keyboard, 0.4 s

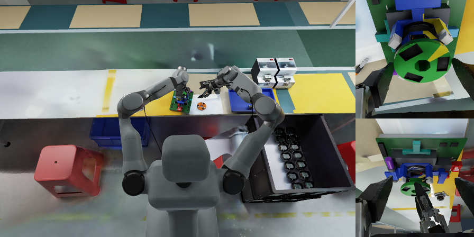R 148 1106 796, -59 79 13, -21 1 -98, 77. L 30 1141 830, 7 93 36, -98 0 20, 70. Camera 1257, 0 88 47, 100 0 0

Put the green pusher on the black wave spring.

R> x1 L> f8 x16
